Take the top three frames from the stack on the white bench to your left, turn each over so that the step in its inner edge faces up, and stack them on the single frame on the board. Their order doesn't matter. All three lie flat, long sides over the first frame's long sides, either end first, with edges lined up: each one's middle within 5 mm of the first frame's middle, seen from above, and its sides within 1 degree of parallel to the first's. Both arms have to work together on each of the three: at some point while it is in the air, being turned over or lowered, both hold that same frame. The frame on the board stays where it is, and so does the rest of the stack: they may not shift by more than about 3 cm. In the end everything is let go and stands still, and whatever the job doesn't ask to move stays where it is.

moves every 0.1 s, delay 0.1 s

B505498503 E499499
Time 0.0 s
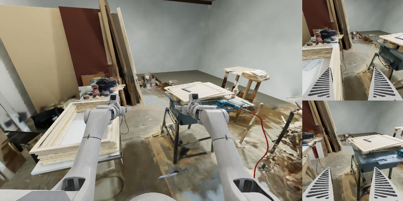C527 R560609442501543590600498500119e553592284 L446613441500544590600499500119e440592283 E500527

B509497508
B514495513
B518494514
B519492515
B520492516
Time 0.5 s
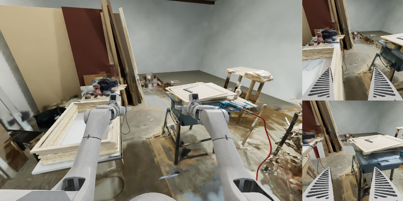C527 R560608443501543590600498500119e553591285 L446612442500544590600499500119e440592285 E500527

B520491516
B520491516
B520491516
B521491516
B521491516
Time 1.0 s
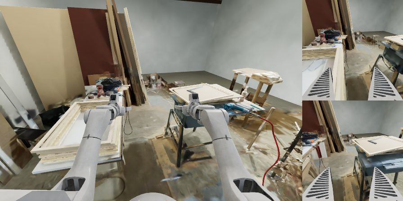C527 R562610442503543590600498497119e550594284 L448614445503544590600499497119e437594287 E500527

B521491516
B520491516
B520491516
B520491516
B520491516
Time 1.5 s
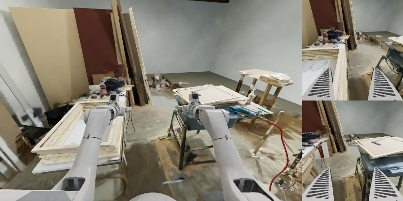C527 R556613443500543590600498501119e550597284 L442617441500544590600499501119e436597284 E500527

B520491516
B520491516
B520491516
B520491515
B520491515
